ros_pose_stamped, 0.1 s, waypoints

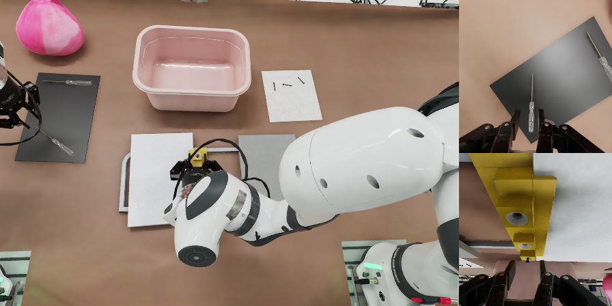R 312 -9 63, 78 -1 -62, 0 100 -2, 36. L 399 419 118, 0 0 -100, 80 -60 1, 27. Camera 10 -9 859, 37 -11 -92, -4 -99 10
right_pose: {position: {x: 0.3119, y: -0.0092, z: 0.0631}, orientation: {x: -0.005, y: 0.901, z: -0.006, w: 0.433}}
right_gripper: {position: 0.0359}
left_pose: {position: {x: 0.3987, y: 0.4191, z: 0.1176}, orientation: {x: 0.893, y: 0.449, z: 0.001, w: 0.002}}
left_gripper: {position: 0.0269}

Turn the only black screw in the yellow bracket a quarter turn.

right_pose: {position: {x: 0.3228, y: -0.0111, z: 0.0775}, orientation: {x: -0.008, y: 0.976, z: 0.000, w: 0.220}}
right_gripper: {position: 0.0349}
left_pose: {position: {x: 0.3987, y: 0.4191, z: 0.1175}, orientation: {x: 0.891, y: 0.454, z: 0.002, w: 0.003}}
left_gripper: {position: 0.0273}
